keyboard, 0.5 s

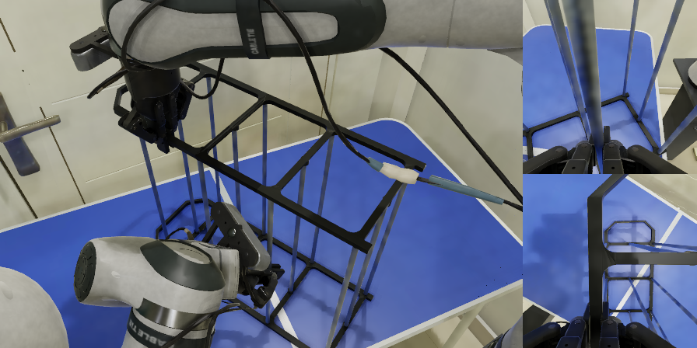R -150 487 521, -1 100 1, 60 0 80, 13. L 23 689 409, 66 65 38, 51 0 -86, 9. Camera 888, 0 73 68, 100 0 0

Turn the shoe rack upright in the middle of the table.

R> r8 x13 L> r9 x9
